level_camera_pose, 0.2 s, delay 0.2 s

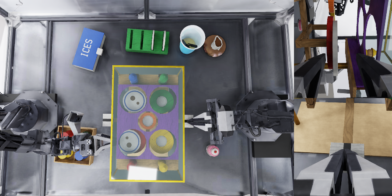R 151 732 -20, -88 47 -6, -7 1 100, 0. L -105 685 -85, 100 -1 9, -1 -100 1, 39. Camera 865, -1 100 9, 100 1 0
R538683245412547494493501600000 L474671229600499509499400501039

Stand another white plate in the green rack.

L473672228600500508500400501038
